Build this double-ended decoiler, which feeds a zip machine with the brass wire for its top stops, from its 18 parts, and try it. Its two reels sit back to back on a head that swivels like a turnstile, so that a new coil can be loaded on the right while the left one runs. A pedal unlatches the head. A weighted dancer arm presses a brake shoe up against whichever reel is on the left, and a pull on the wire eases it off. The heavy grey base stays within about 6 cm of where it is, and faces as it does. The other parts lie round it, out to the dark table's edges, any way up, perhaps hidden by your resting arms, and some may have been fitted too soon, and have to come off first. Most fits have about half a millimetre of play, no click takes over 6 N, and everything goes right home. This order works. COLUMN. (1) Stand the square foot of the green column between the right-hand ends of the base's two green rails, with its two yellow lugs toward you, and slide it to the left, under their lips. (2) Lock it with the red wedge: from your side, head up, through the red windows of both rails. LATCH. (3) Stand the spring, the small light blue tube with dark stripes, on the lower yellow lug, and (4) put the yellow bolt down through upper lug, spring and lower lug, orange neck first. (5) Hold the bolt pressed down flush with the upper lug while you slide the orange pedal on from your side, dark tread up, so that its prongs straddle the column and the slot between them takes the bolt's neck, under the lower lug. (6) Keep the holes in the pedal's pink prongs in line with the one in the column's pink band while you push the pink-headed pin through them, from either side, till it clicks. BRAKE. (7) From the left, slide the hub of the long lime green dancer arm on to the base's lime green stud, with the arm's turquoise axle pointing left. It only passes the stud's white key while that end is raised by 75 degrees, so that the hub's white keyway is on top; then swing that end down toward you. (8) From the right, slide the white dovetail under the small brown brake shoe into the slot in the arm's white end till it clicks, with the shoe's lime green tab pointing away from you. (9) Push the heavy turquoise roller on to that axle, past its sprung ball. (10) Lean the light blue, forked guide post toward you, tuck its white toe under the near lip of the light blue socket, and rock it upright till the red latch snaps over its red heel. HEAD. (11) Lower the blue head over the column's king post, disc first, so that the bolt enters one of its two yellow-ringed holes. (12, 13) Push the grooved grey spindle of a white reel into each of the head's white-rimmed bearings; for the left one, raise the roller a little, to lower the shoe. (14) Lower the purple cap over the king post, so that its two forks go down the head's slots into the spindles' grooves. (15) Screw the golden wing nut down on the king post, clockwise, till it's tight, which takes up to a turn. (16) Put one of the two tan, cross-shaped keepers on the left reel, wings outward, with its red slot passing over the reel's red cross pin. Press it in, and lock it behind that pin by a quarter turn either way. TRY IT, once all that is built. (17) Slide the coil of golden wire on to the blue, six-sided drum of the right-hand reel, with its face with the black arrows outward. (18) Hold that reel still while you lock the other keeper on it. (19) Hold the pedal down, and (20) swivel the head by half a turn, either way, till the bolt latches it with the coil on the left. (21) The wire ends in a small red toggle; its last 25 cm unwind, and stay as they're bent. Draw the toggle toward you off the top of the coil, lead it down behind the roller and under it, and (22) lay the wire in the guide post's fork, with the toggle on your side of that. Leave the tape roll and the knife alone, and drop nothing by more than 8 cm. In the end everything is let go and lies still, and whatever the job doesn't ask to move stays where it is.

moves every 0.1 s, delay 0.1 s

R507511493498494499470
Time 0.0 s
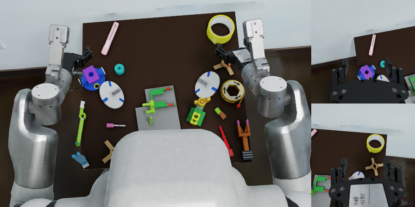C574 R554751366482559579598503519071e587740242 L443750363507559581599502490070e424740238

R514522485497488499470
R520526484496489497480
R517528482496489497495
R513529481497487498500
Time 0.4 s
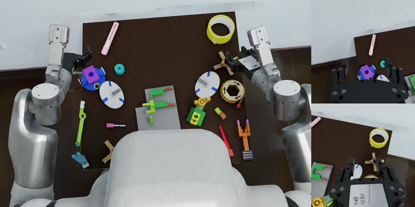C574 R558759361469561573593503537041e600732238 L443750363507559581599502490070e424740238

R513529481497489498500e531473489
R508529480497489499500e526475492
R502532477498486499500
R503530479498488499500
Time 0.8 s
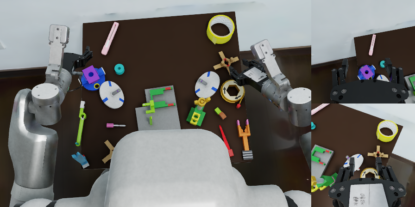C574 R561768355458562566586503551041e610723235 L443750363507559581599502490070e424740238

R499529479498488500500
R493529478500486500500
R494528480499488500500
R491527480500489501500
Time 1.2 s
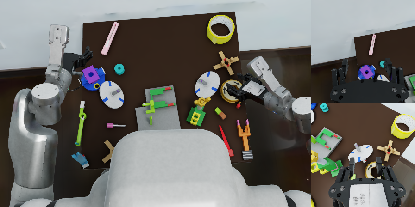C574 R559780345445562555573504568041e615718234 L443750363507559581599502490070e424740238

R486525480502487502500
R486523482501488502500
R485522484502489502500
R483520485503489503500
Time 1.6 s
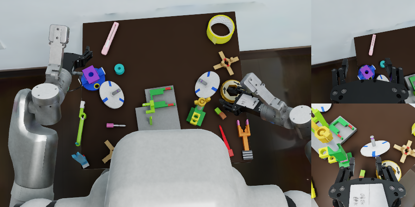C574 R553789338434558547559502581041e615718236 L443750363507559581599502490070e424740238

R483519485502490503500
R491511492501494501500
R491508494501495501500
R490508494503494502500
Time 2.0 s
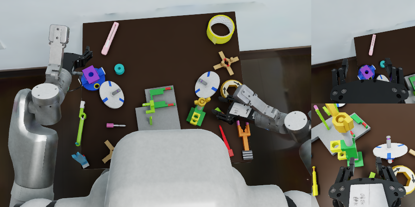C574 R548794333428556541550502586041e613721237 L443750363507559581599502490070e424740238

R490509493502495502500
R492508495501497502500
R493505496501497502500
R494505496501497501500
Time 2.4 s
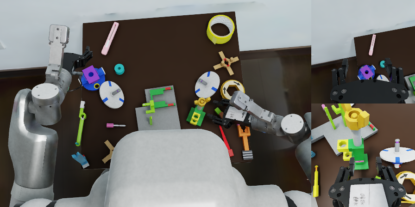C574 R545797330423552537544501590041e611723238 L443750363507559581599502490070e424740238

R495504497501497501500
R495504497501497501500
R495505497501498501500
R496503498
